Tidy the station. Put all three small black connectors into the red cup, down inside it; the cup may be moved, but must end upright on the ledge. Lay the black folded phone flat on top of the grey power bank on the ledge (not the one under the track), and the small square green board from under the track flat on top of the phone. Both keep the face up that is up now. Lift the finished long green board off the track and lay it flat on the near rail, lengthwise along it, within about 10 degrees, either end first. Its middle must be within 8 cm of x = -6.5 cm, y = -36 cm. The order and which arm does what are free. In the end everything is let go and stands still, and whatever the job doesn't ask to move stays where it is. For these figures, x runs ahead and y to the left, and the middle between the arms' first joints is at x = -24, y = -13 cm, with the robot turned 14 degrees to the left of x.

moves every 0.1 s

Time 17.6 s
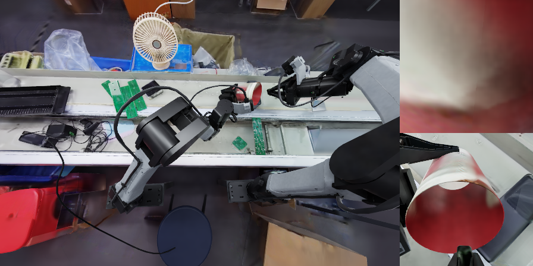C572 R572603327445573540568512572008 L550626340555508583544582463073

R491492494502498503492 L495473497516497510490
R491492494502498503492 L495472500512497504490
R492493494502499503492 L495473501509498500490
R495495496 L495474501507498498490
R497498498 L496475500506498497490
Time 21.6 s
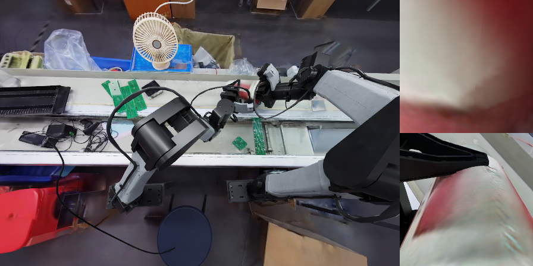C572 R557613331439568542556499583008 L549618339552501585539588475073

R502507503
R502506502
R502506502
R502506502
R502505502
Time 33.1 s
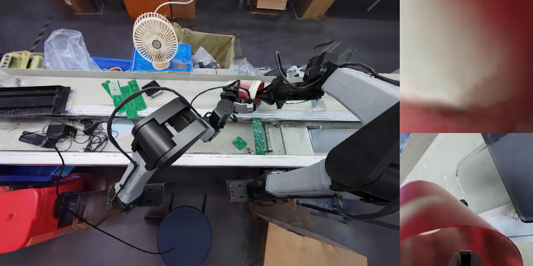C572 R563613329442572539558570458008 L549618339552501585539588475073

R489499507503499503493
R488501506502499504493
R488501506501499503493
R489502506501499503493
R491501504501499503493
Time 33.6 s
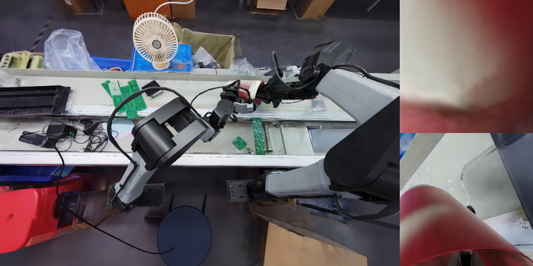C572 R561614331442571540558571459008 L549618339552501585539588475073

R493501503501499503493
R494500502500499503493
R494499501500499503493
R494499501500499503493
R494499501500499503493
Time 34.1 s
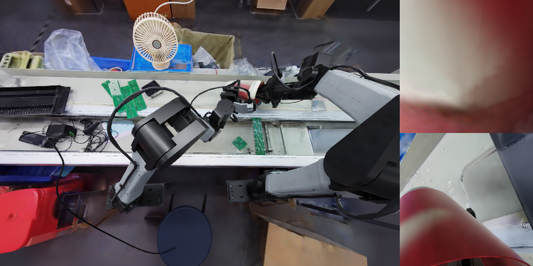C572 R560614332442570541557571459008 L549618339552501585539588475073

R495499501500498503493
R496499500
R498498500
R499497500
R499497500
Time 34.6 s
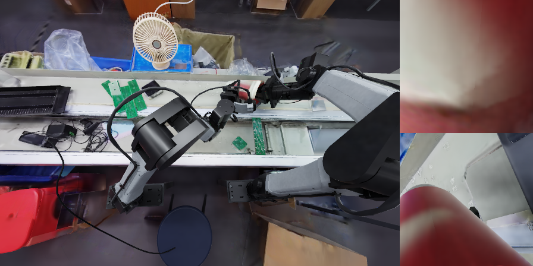C572 R559615332439569540556572459008 L549618339552501585539588475073

R500497500
R500498500
R500498501
R501498501
R501498501
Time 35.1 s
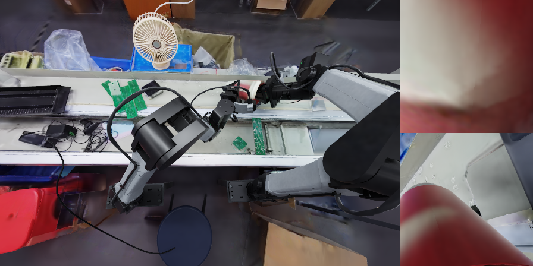C572 R559614332439569539556572460008 L549618339552501585539588475073

hold
hold
hold
R500499500501501499514
R500499501501501499512
R500499501500501499510
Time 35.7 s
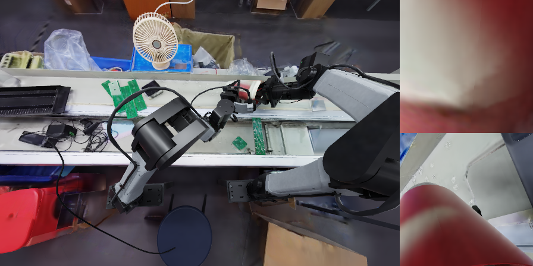C572 R559614332439569539556572460019 L549618339552501585539588475073

R501499500
R501500500
hold
R512488493
R521477486
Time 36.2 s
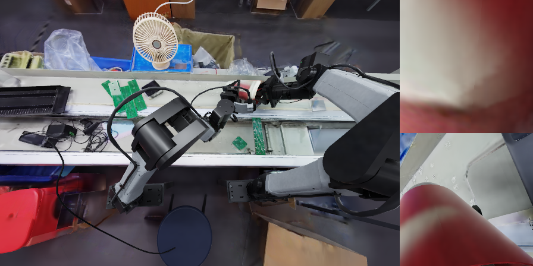C572 R560614331439569539556572459019 L549618339552501585539588475073

R533469482501497494500
R541465482501494489500
R540480490499490485500
R538498496496488483500
R527513497494489487500
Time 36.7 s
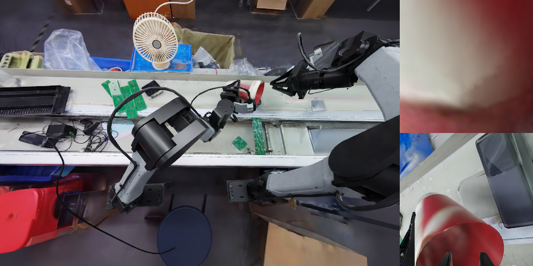C572 R576601332450575542569564468019 L549618339552501585539588475073

R527526501492490486500
R529527506493490485500
R527520508495491486500
R529522512496491485526
R531524513495491484526
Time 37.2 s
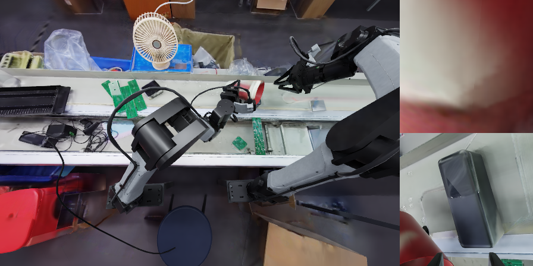C572 R585606338460585535583549474037 L549618339552501585539588475073

R527522511496492486514
R530525513495491485500
R532526513495491483500
R528522512496492486500
R529525512496492485500
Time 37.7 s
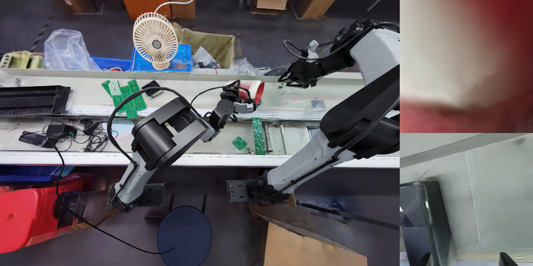C572 R595612345474592531593532481044 L549618339552501585539588475073

R531526515496491484500
R527523515496492486500
R526524514496492486500
R523523511496492487500
R522521512496492487500
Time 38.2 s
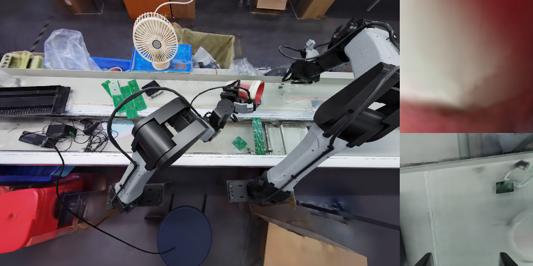C572 R605617351488595528598516489044 L549618339552501585539588475073

R520520511497493489500
R517519509496494490500
R514518507496495492500
R511517506497495494500
R509517504497496495500
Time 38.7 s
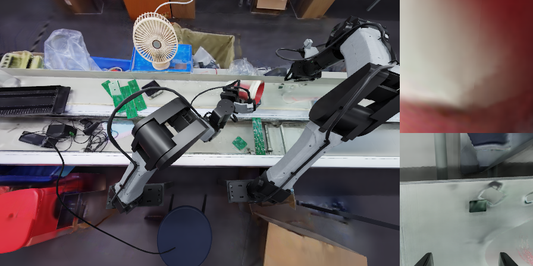C572 R610619355497596527600505494044 L549618339552501585539588475073

R509517504497496495500
R510516505497496495500
R510516506497496495500
R507516504497497497500
R504515502497498498500
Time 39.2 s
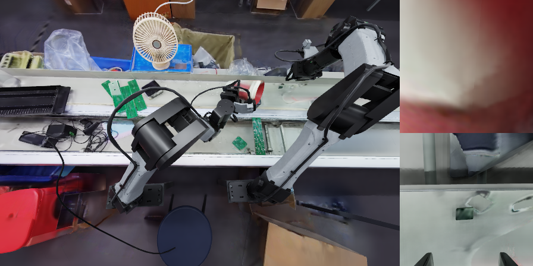C572 R612620357501596527600500497044 L549618339552501585539588475073

R502514500497498499500
R502513500497499499500
R501513500497499500500
R501513500497499500500
R501512500497499500500
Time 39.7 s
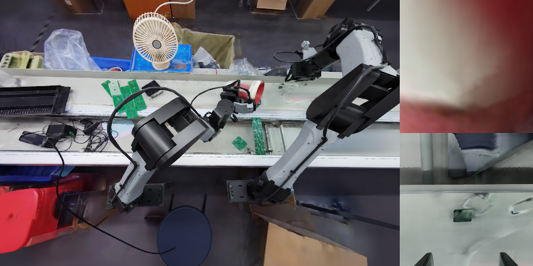C572 R613622357501597526600499498044 L549618339552501585539588475073

R500508499
R500502499
hold
R500498499
hold
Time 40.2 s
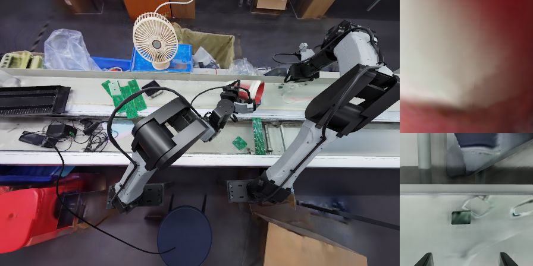C572 R613624357502597525600498499044 L549618339552501585539588475073

R499499498
R499500498
hold
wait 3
R500511503500498500500
R499520506500496500500
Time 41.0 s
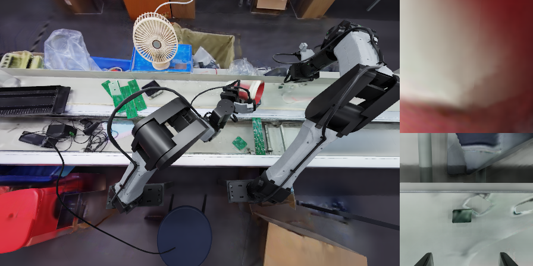C572 R613624357502597524600499499044 L549618339552501585539588475073

R499527508500494500500
R499528507500495501500
R498528506500496501500
R498523506
R498520507
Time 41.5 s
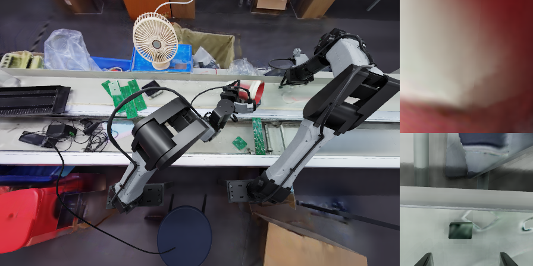C572 R613631359501597524600498504044 L549618339552501585539588475073

R498519508
R497518506
R498518505
R498517504
R498518505
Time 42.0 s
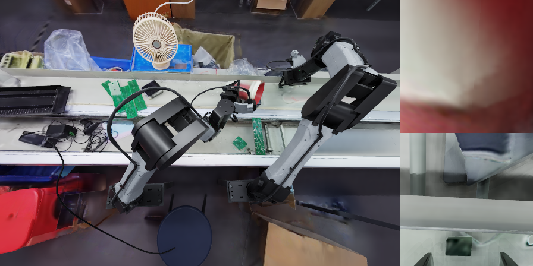C572 R613634360502597525600497504044 L549618339552501585539588475073

R497517504
R497515503
R497511502
R497510501
R497509501
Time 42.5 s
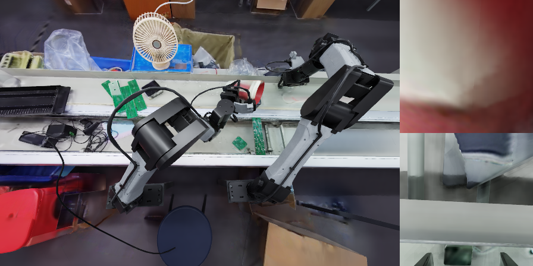C572 R613636361501597525600497504044 L549618339552501585539588475073

R497509501
R497508501
R498506501
R498503500
hold
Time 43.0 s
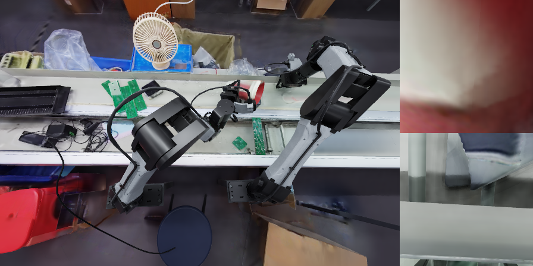C572 R613638361500597525600499505044 L549618339552501585539588475073

hold
hold
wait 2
R500498500500501500491
R500498500500501500491
R501498500500501500485
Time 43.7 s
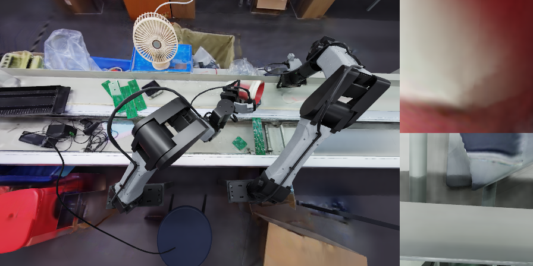C572 R612638361500597525600499505034 L549618339552501585539588475073

R501498500500500500490
R501498500500500500468
R501498500500500500473
R501498500500500500481
R501499500500500500481
R500485498500501501481
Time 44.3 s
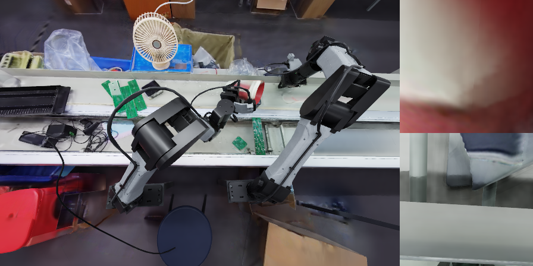C572 R612638361500597524600499505019 L549618339552501585539588475073

R500472496
R489460486501504508490
R479454475501507515490
R471453467501508518490
R469452466503509519490
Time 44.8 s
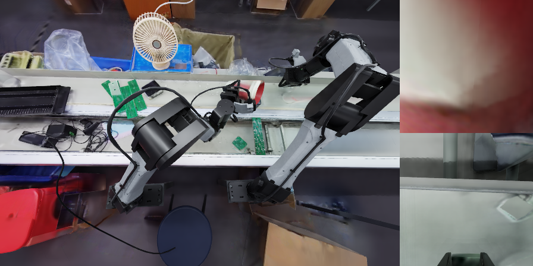C572 R606628355488597523599512500019 L549618339552501585539588475073

R472459471503508517490
R471465472503508517490
R470469472503508517490
R471471473502508516490
R472467474503509516490
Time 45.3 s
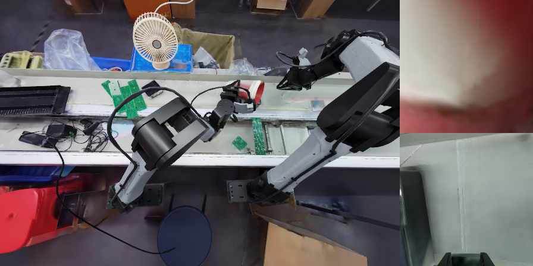C572 R595619344472592526595531492019 L549618339552501585539588475073

R472465475504509516490
R472468474504508516490
R472468474504508517490
R470469473504508517490
R471471473503508517490
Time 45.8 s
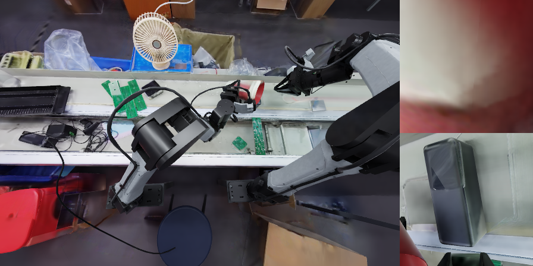C572 R584610334458585531586548484019 L549618339552501585539588475073

R467473475503508517490
R463475477503508518490
R464479479503508517490
R465491492503507516490
R466500504504506513490
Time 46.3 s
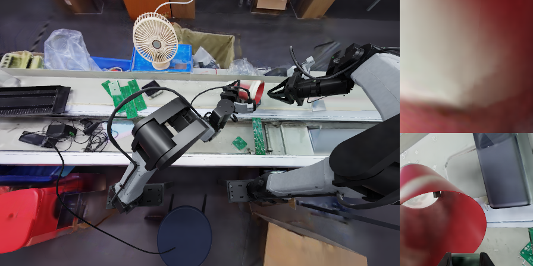C572 R572605325445576535573564475019 L549618339552501585539588475073

R468507511504505512490
R476505511505505509490
R484501513506504505490
R489498513507503502490
R490498512507501501490
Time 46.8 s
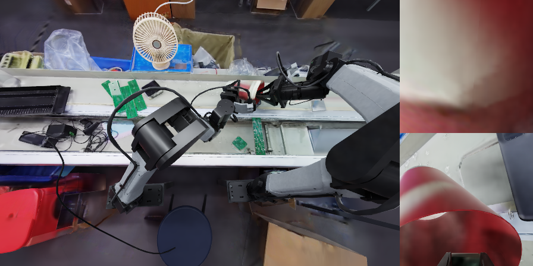C572 R564611328440571537566570472019 L549618339552501585539588475073

R491498509506501501490
R492499507505501501490
R493499506504501501490
R493500505504500501490
R493501505504500500490
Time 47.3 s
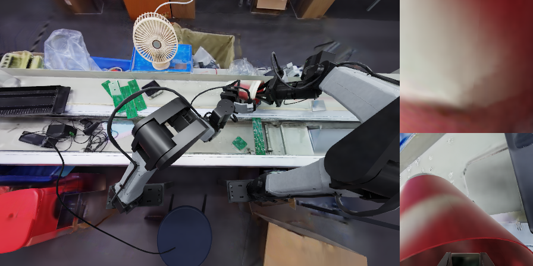C572 R561613330440570538565571473019 L549618339552501585539588475073

R494501504503500500490
R495500503
R498498502
hold
hold
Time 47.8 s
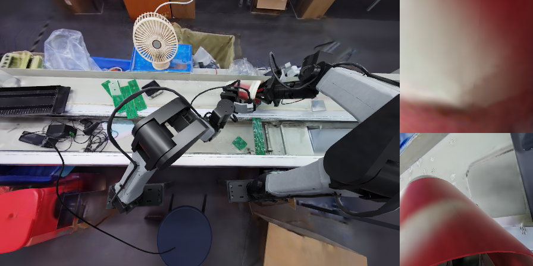C572 R560613331440570539565571473019 L549618339552501585539588475073

hold
hold
R499498500
R499497500
R499496500
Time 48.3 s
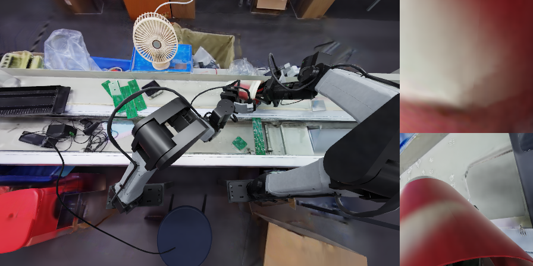C572 R560614331440570540565571474019 L549618339552501585539588475073

R499496500
R500497500
hold
hold
hold
R500500500500500501514
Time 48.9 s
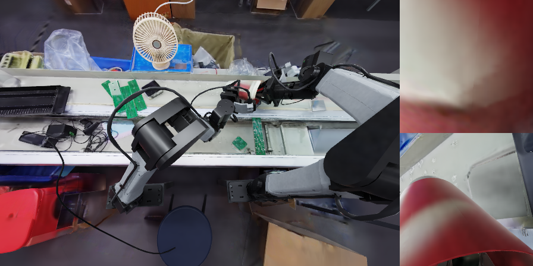C572 R560613331440569540566571475019 L549618339552501585539588475073

R500500500500500501512
R500500500500500500511
hold
hold
hold
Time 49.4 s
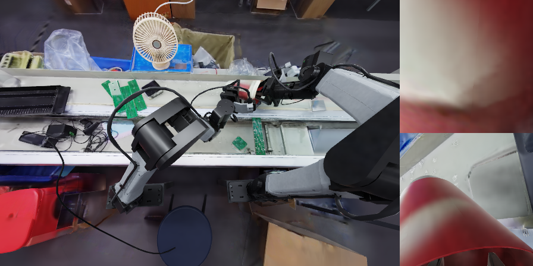C572 R560613331440569540565571475030 L549618340552501586540588475073

R509490493
R519480487
R520477485
R524471483499497494500
R522471477496493489500
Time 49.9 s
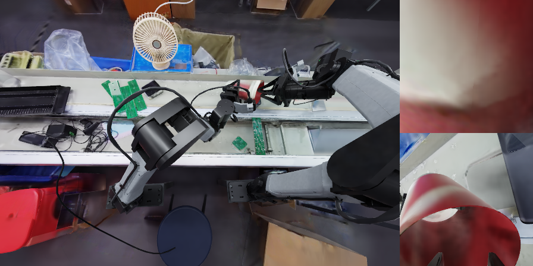C572 R566606328441570541566570474030 L549618340552501586540588475073

R520478468492490483500
R520488458489489479500
R515504451486488477500 L498498504496501494490
R512514448485488475500 L497496507492502489490
R510523452486488474539 L495494511488502483490
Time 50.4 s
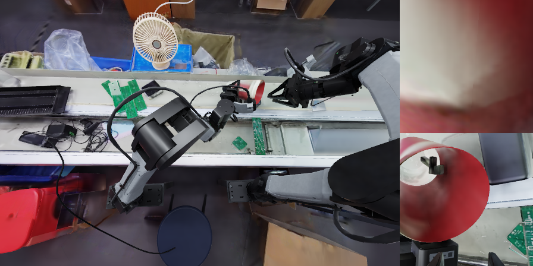C572 R571601318453583531582554479030 L549618339553501585542586473073

R509530454486488474539 L495491514485502479490
R508535458486488474521 L492488519484501476490
R511536463486489474500 L493484520484502474490
R513536467488489473500 L494483520484502473490
R515535471489489473500 L495485519484503473490
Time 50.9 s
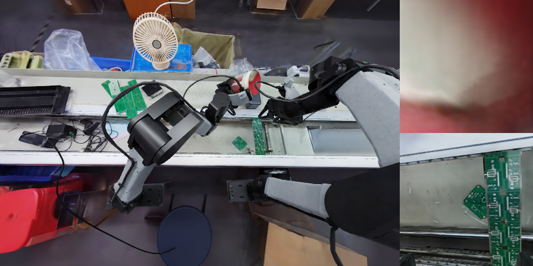C572 R570614302477597509596524487068 L546619345555504584563564456073

R515524481493492479500 L498486513488502480490
R515521484494493480500 L498489513488502481490
R515519486495494481500 L497493513488502481490
R512517487495494484500 L497493512490502483490
R511510491496497488500 L494497515488501482490
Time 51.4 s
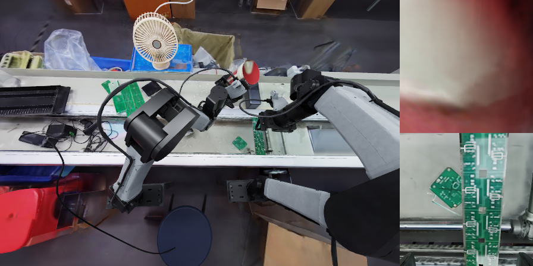C572 R572622295494600501600506495068 L546616349557503582574542447073

R511504497498499491500 L495502516486502481490
R509501498498499494500 L497503513488502485490
R507501497498499495500 L496508512488502485490
R506501496498499496500 L496512510488502487490
R505501496498499496500 L497513511488502486490
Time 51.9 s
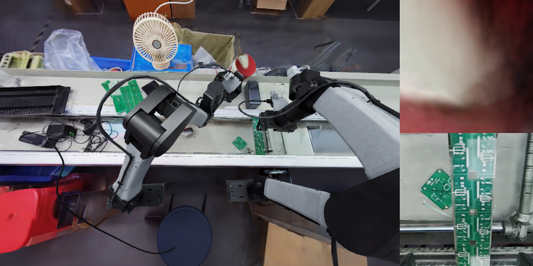C572 R573622296499600502600501495068 L545616352559503581579521442073

R504501496498499497500 L497510510491501489490
R503501497 L497508510491501489490
R501501497 L497507510491501488490
R500501497 L496507511491501487490
R499501498 L496507509493500490490
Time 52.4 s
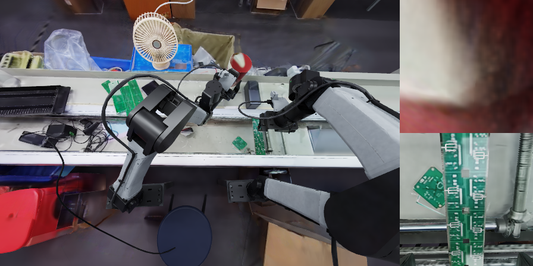C572 R574622295501600501600499496068 L544619355560504580580504440073

L496505507495500494490
L498501505498500496490
L499500504
L498499505
L498499505
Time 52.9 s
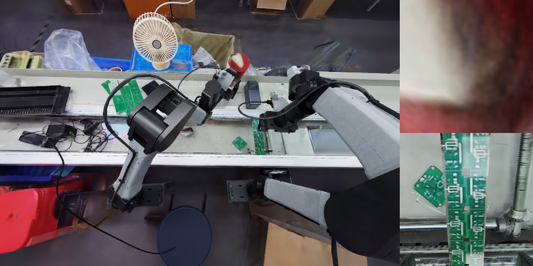C572 R574622295501600501600499496068 L544619355560504580580499440073

L498500504
L498501503
L499501501
hold
L500498500
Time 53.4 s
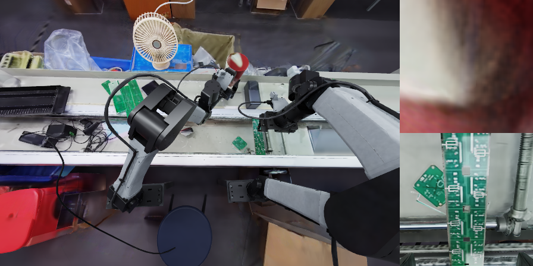C572 R574622295501600500600499496068 L543620356560504580580498440073

L500498500
hold
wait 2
R501515500 L500507500
R501527500500501500500 L501512500
R501535500 L501517500
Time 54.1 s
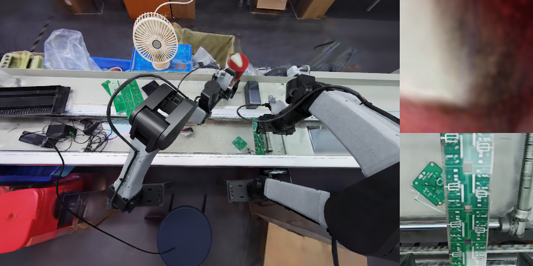C572 R574627293501600498600499496068 L543621356560503580580498440073

R503525505 L500514500
R504520509503502499500 L500509500
R504518511504502499500 L500503500
R503520508503501499500 L501502500
R503519506 L500504500
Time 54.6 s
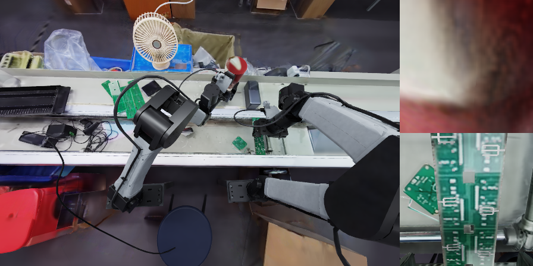C572 R574635293501600498600499496068 L543624356560503580580498440073

R503515507503501499500 L500506500
R503512507503501499500 L500505499
R502511505 L500505500
R502511505 L500506500
R502512504 L500507500
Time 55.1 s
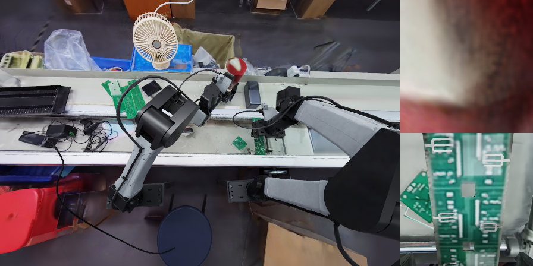C572 R574639294501600500600499496068 L544626356560503580580498440073

R502512504 L500508500
R502510503 L500506499
R502506503 L500504499
R501504503 L500502500
R501504503 L500502500
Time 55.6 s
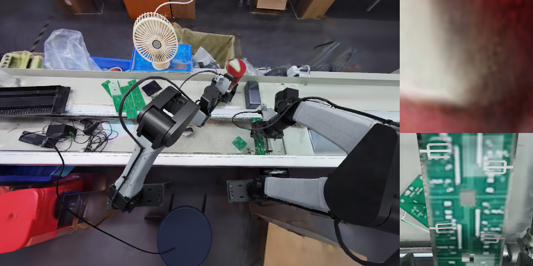C572 R574641294501600500600499496068 L544627356560503580580498440073

R501504502 L500503500
R501504502 L500503500
R501503501 L500503499
L500502499
hold
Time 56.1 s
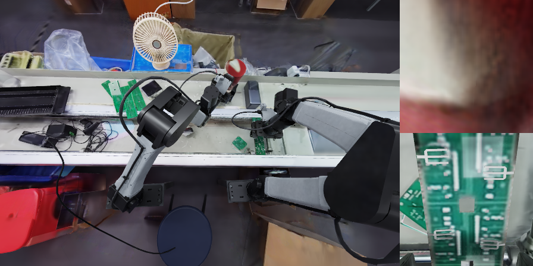C572 R574641295501600501600499496068 L544627356560503580580498440073

hold
hold
hold
R500500499499501500482 L500501500500500501507
R500500499499501500482
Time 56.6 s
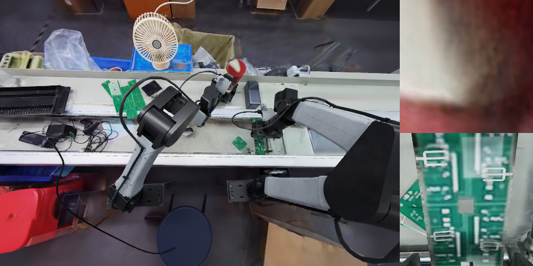C572 R574642295501600501600499495056 L544627356560503580580498440073

R500500499499500500471 L500501500500500500514
R501499500500500500481
R501499500500500500488
R500498500500500500488 L500502500499500501493
R500487500500498500489 L500503500499500501513
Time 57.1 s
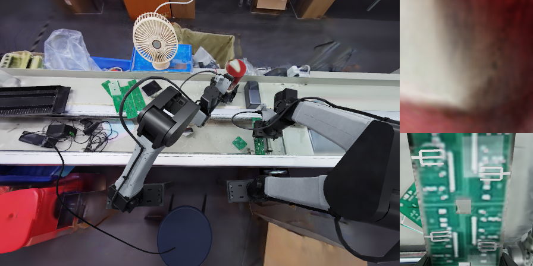C572 R574642295501600500600499495044 L544627356560503580580498440085

R500475499500496500490 L500502500499500501515
R500472496500490500490 L491500488499500501511
R499473494501484500490 L482497476
R498481493500483500490 L479494473
R498487491500482500490 L476476474502497498500
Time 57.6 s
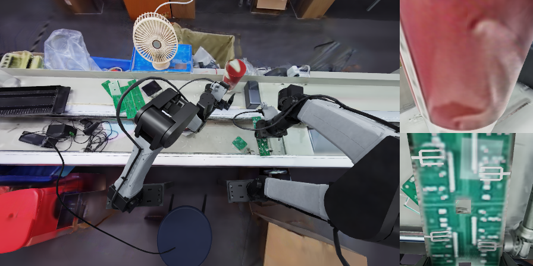C572 R574636293501600499600499507044 L538633349560510580580499440097

R498489492501482499490 L473464477504495496500
R499489492502480499490 L468464474504493495500
R499492493502485499490 L476467483504493495500
R499495490500485500490 L472469490504492495500
R498496488500484500490 L465471494503490496500
